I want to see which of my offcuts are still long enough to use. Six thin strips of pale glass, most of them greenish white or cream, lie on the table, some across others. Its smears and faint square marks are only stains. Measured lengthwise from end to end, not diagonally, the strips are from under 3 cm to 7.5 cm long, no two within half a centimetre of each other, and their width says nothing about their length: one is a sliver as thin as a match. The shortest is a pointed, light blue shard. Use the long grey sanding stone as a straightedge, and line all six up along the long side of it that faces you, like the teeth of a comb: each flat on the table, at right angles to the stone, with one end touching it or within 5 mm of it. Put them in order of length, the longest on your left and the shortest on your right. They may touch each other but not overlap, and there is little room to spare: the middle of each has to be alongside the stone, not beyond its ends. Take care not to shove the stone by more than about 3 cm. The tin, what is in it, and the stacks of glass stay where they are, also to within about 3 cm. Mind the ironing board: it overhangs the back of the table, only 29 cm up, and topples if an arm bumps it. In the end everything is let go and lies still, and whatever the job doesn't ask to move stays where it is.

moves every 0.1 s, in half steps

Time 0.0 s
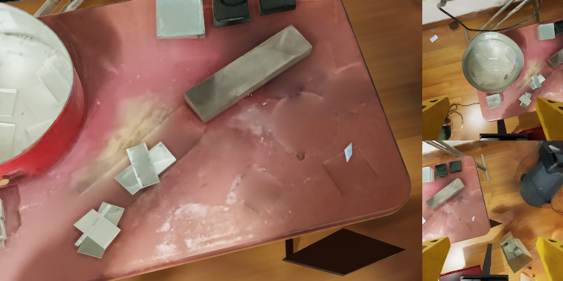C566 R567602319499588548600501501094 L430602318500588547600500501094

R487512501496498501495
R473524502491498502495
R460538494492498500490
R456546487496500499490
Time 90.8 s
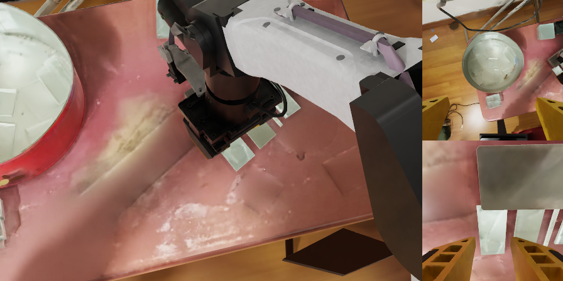C566 R505671324501600499580500560037 L430602318500588547600500501094

R519376516511498506500
R529384527514498509500
R544390524514498509500
R549394519515496507500
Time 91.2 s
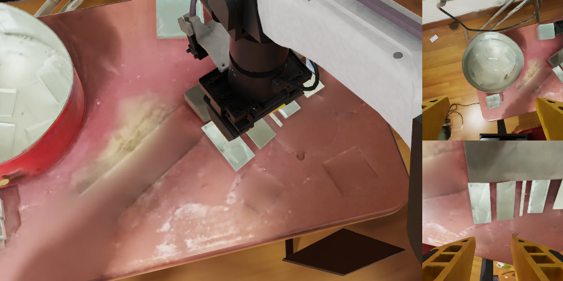C566 R512658325501600499581500558037 L430602318500588547600500501094

R538396514515494507500
R526394514515492507500
R510426512511492506500
R501458513509494506500
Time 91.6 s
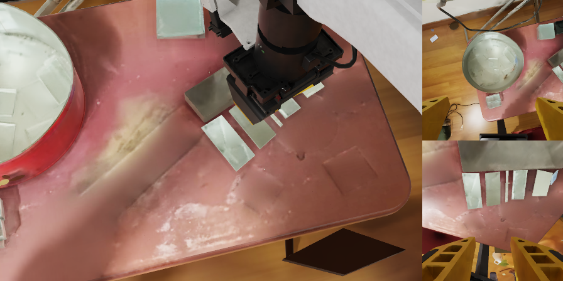C566 R517649326501600500581500559037 L430602318500588547600500501094

R498480508505496503500
R499488504
R502494502502496502500
R502498500500496502500
R502504500498496500500
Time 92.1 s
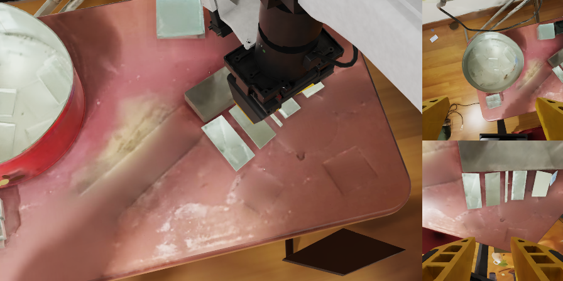C566 R517649326501600500580500560037 L430602318500588547600500501094

R500506500
R500506500
hold
hold
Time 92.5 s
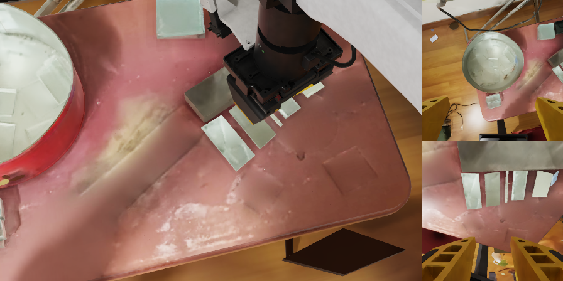C566 R517650326501600499580500560037 L430602318500588547600500501094

hold
hold
hold
hold
hold
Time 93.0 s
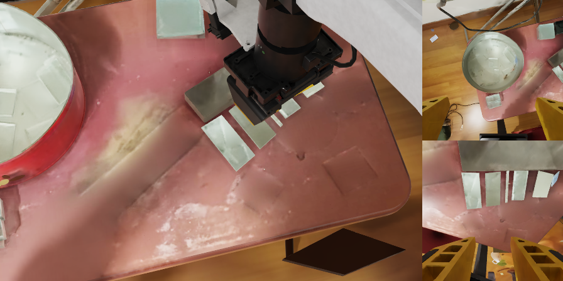C566 R517650326501600499579500561037 L430602318500588547600500501094

hold
hold
hold
hold
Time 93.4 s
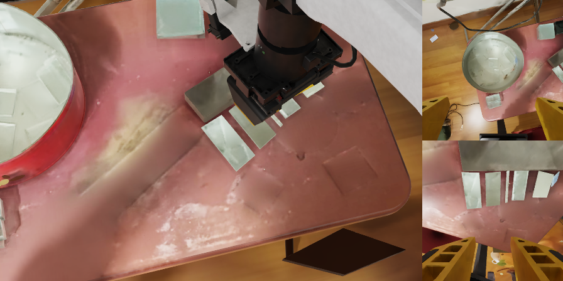C566 R517650326501600499579500561037 L430602318500588547600500501094

hold
hold
hold
hold
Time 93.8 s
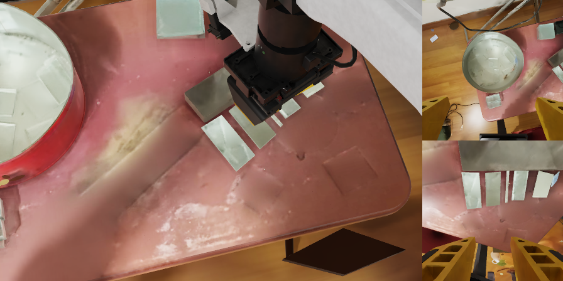C566 R517650326501600499579500561037 L430602318500588547600500501094

done
